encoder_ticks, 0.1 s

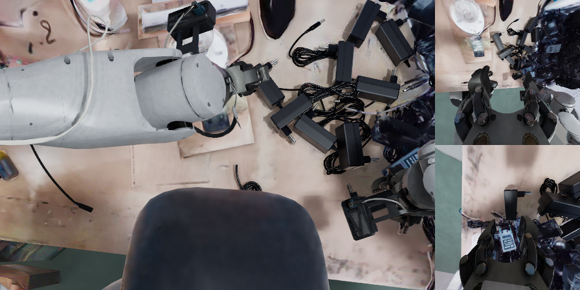R joints 24 -15 -44 -119 -55 -57 34, 272 -299 98, -10 12 -99, 91 40 -4, 48. L joints -42 -66 30 -111 -114 40 14, 414 -12 300, 35 -33 -88, 27 -86 43, 68. Camera 142 0 1280, 17 2 -99, 10 -100 0
2322,1875,1552,695,1421,1396,2438,48,1570,1301,2387,785,749,2504,2206,68

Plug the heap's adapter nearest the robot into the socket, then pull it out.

2324,1873,1551,691,1421,1398,2438,48,1570,1301,2387,785,749,2504,2206,68
